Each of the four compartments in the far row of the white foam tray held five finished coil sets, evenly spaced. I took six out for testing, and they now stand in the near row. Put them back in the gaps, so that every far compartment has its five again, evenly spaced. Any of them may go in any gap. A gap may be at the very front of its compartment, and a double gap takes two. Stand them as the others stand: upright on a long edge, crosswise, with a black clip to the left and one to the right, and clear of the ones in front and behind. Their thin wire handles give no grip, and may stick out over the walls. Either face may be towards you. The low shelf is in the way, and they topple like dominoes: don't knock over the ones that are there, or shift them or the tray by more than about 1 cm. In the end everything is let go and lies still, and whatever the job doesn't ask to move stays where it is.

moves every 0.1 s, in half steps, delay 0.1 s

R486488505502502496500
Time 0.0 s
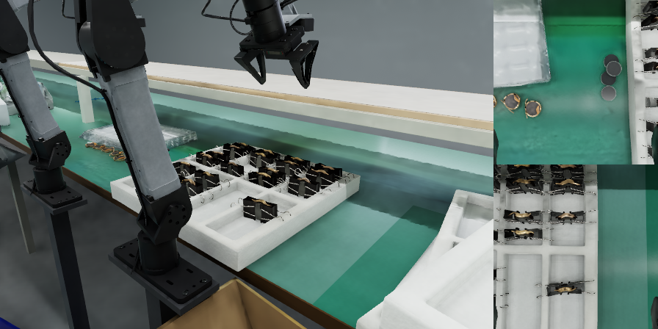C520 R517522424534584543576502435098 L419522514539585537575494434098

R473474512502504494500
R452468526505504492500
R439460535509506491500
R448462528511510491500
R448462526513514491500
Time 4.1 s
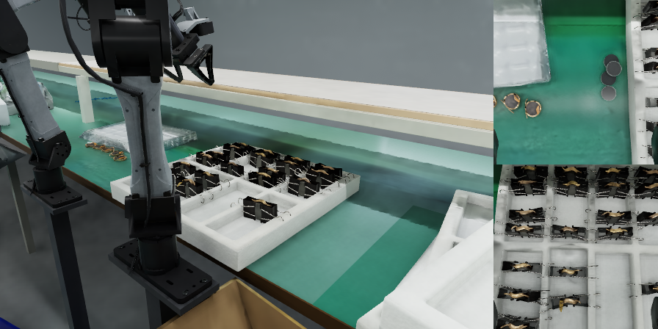C520 R469526451541575552577502437098 L419522514539585537575494434098

R460566497509508491500
R462566499509510489500
R464568501509510487500
R476554500507510489500
R476558500507508489500
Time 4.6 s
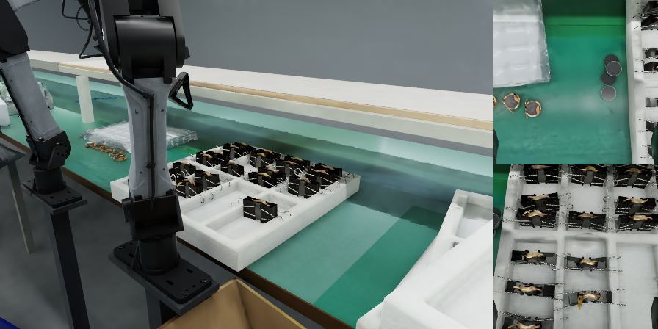C520 R458540452545569556577500437098 L419522514539585537575494434098

R468562501511508489500
R464566499511506487500
R464570499511506487500
R466570499513508487500
R480552498509508489500
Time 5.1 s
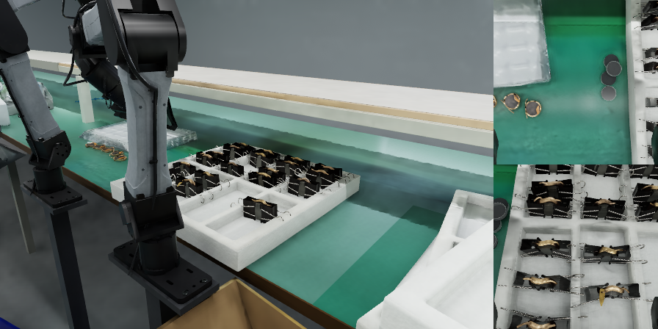C520 R448552453549563560577500437098 L419522514539585537575494434098

R486550499509508491500
R482550501511506491500
R480560498507504491500
R484560497505504490500
R490552495505504492500
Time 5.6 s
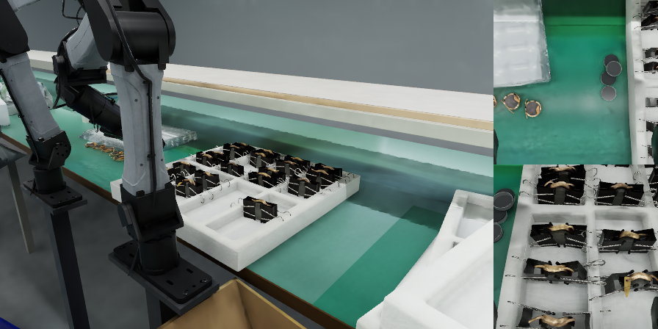C520 R441564454553557562576499435098 L419522514539585537575494434098

R492548495505504492500
R496544496502502494500
R500542494502502494500
R504536494
R504532494500502494500
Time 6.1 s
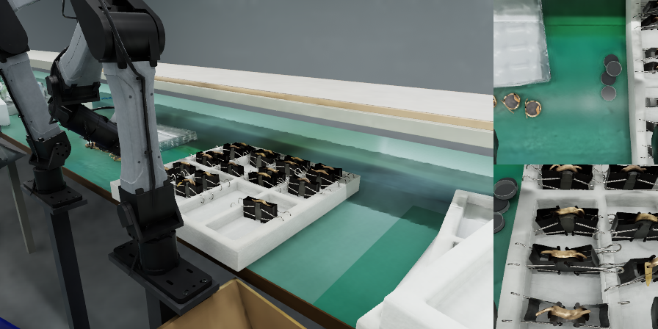C520 R438570454554555564576501435098 L419522514539585537575494434098

R504528496
R504526496
R506524494
R508522495
R504512498500500496500
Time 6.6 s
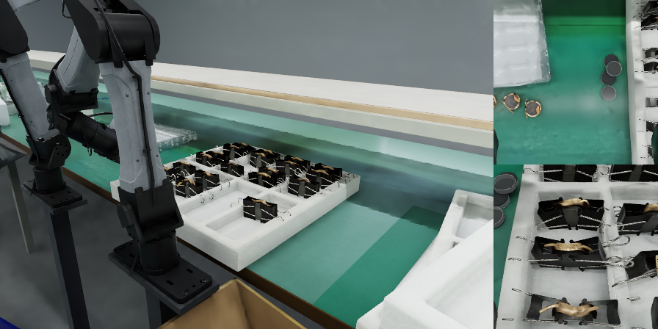C520 R436574455555554564575501434098 L419522514539585537575494434098

R502504502502500498500
R502504500
R504504500
R504504500
R504504498
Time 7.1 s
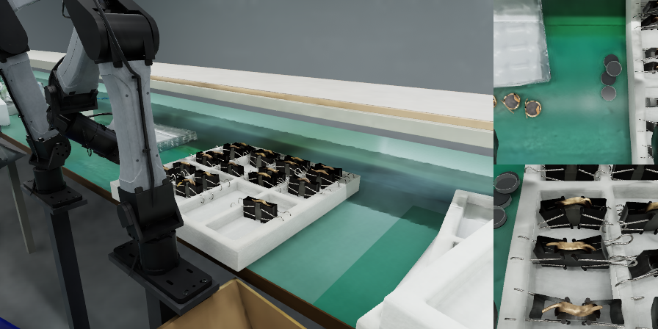C520 R436574455554554564575502434098 L419522514539585537575494434098

R504504498
R504504498
R504504498
R504506498
R504506496
R504506496
R502504498
